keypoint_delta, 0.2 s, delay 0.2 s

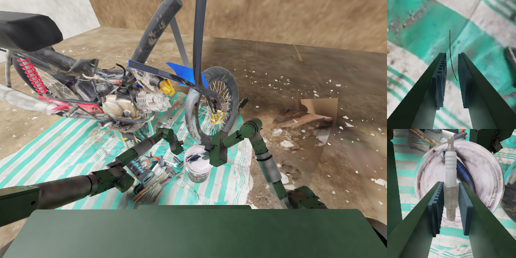R 61 626 331, -48 87 10, 18 -1 98, 17. L -91 881 526, 40 91 11, 28 -1 -96, 14. Base. Camera 911, 0 77 64, 100 0 0

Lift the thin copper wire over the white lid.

R500500500503500516497500484 L502506501499500505502500497 B500500500
